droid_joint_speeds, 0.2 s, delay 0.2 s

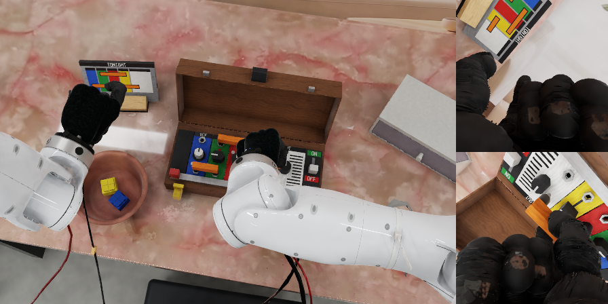R joints -33 -61 -3 -111 -77 49 72, 409 -45 136, 4 0 -100, -100 1 -4, 9, tips 19 -134 193, 12 -158 192, 8 -122 129, 21 -120 123, 31 -118 111. L joints -18 -57 86 -114 -43 59 81, 469 280 187, 55 -3 -84, 84 -5 55, 39, tips -13 117 191, -13 172 194, -1 122 126, 9 123 120, 18 125 101. Camera 85 -24 957, 38 6 -93, 15 -99 0

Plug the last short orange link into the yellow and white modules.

[0.00, 0.02, 0.02, -0.03, 0.03, -0.03, -0.05, 1.00, 0.000, 0.000, 0.000, 0.000, 0.000, 0.000, 0.000, 0.000, 0.000, 0.000, 0.000, 0.000, 0.000, 0.000, 0.000, 0.00, 0.00, 0.00, 0.00, 0.00, 0.00, 0.00, 0.60, 0.000, 0.000, 0.000, 0.000, 0.000, 0.000, 0.000, 0.000, 0.000, 0.000, 0.000, 0.000, 0.000, 0.000, 0.000]
